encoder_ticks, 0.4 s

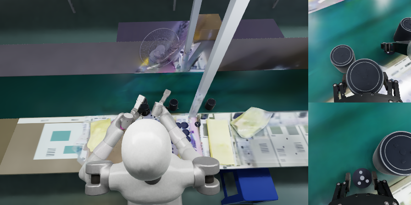R joints 32 -3 -32 -65 66 28 -72, 566 -91 35, 53 -24 -81, -42 -91 -1, 44. L joints -19 25 37 -105 -44 52 18, 503 64 122, 68 -36 -64, -46 -89 0, 70. Camera -93 -13 1235, 50 0 -86, -1 -100 -1
2410,2010,1679,1309,2796,2370,1228,44,1837,2334,2463,853,1553,2642,2248,70

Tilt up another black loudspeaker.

2407,2011,1667,1353,2782,2346,1263,56,1837,2334,2463,853,1553,2642,2248,55
